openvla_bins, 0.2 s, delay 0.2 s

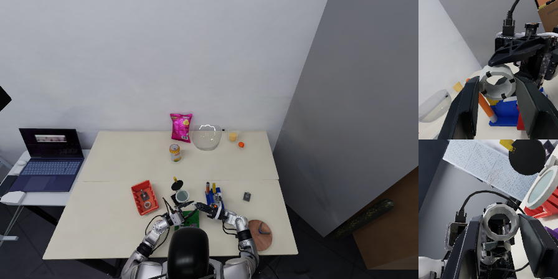R -58 302 957, -92 -38 -4, -13 19 97, 34. L -71 306 954, 87 -46 18, 48 87 -11, 34. Camera 1089, 2 -65 -76

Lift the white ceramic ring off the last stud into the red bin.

136 131 128 128 128 128 148 129 129 128 128 127 129 0
